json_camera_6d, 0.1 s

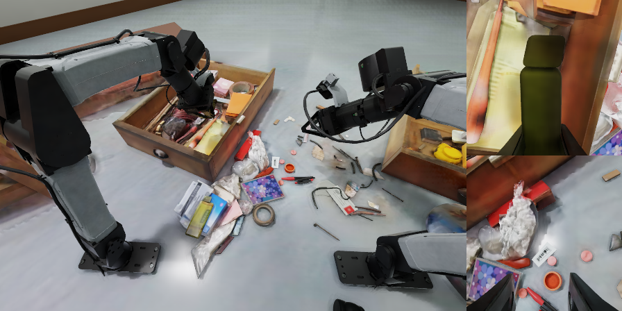R 213 -79 522, -52 12 85, 80 -28 53, 40. L -78 -130 603, 35 38 86, 93 -1 -37, 23. Camera 555, -5 -61 -79
{"right": {"position": [0.213, -0.079, 0.522], "rotation": [-0.303, -0.951, -0.053, 0.798, -0.284, 0.532], "gripper": 0.040}, "left": {"position": [-0.078, -0.130, 0.603], "rotation": [0.130, -0.925, 0.358, 0.928, -0.013, -0.371], "gripper": 0.023}}

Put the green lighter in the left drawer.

{"right": {"position": [0.220, -0.038, 0.520], "rotation": [-0.628, -0.778, 0.018, 0.678, -0.536, 0.502], "gripper": 0.040}, "left": {"position": [-0.092, -0.106, 0.622], "rotation": [0.399, -0.811, 0.427, 0.908, 0.286, -0.306], "gripper": 0.000}}
